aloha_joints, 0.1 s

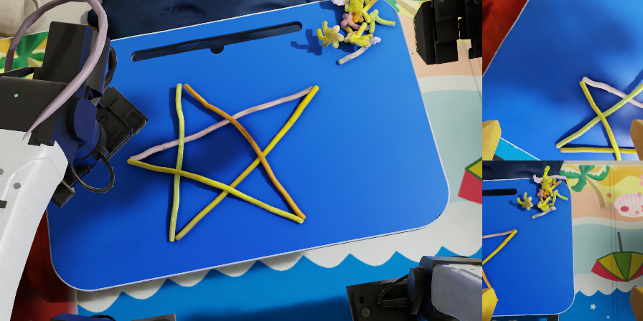R joints -12 76 97 -84 -5 -11, 269 -271 303, 46 -1 -89, 1 -100 1, 94. L joints -17 79 67 -70 -9 -54, 252 185 145, 18 12 -98, 62 -78 2, 94. Camera 5 2 847, 28 -1 -96, -15 -99 -4
[-0.295, 1.377, 1.166, -1.226, -0.164, -0.949, 0.99, -0.209, 1.323, 1.698, -1.471, -0.085, -0.190, 1.00]

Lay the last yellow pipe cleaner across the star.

[-0.175, 1.296, 1.227, -1.236, -0.196, -0.608, 1.00, -0.209, 1.323, 1.698, -1.471, -0.085, -0.190, 1.00]
